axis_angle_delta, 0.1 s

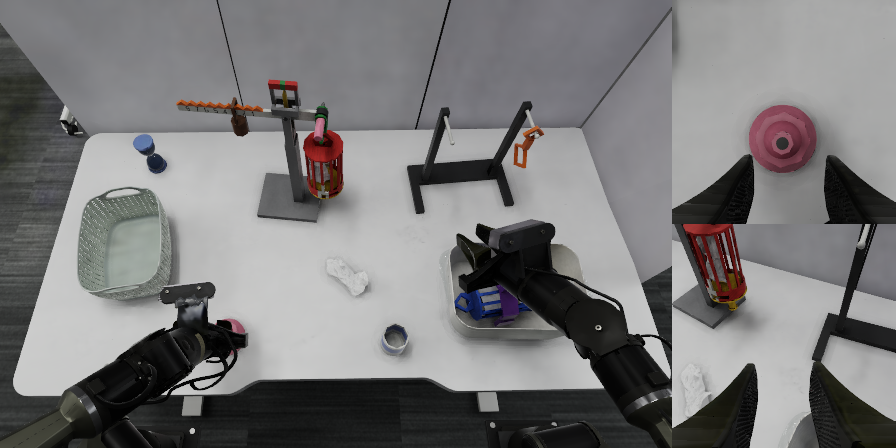R 291 -198 245, 78 41 -47, 46 -89 -1, 29. L 183 217 116, 39 -3 -92, -3 -100 2, 39. Camera -1 11 857, 46 0 -89, -1 -100 0

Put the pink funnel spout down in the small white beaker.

right position: 0.0 0.0 0.0; gripper: 3.0
left position: -0.1 0.3 -0.1; rotation: 0.60 0.66 0.46 0.9; gripper: 3.9
